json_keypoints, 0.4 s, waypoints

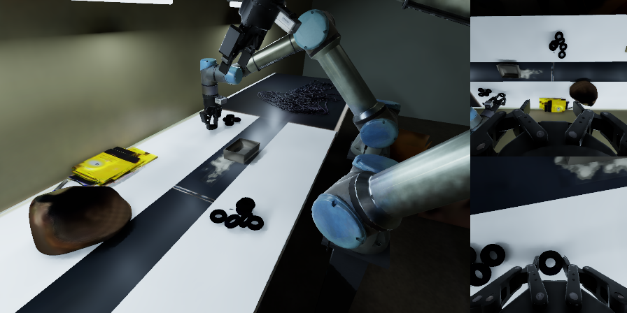R 730 -132 32, 0 0 -100, 18 98 0, 50. L 367 313 420, 47 -2 -88, 1 100 -2, 87. Camera 67 858 536, 41 -76 -50, -88 -47 0
{"right": {"points": [730.4, -131.1, 152.0, 724.3, -166.0, 32.2, 736.5, -97.3, 31.9]}, "left": {"points": [310.8, 315.2, 525.7, 367.8, 366.3, 418.9, 366.3, 259.1, 420.6]}}

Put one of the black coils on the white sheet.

{"right": {"points": [730.6, -131.2, 138.3, 726.2, -156.2, 18.4, 735.0, -107.3, 18.2]}}
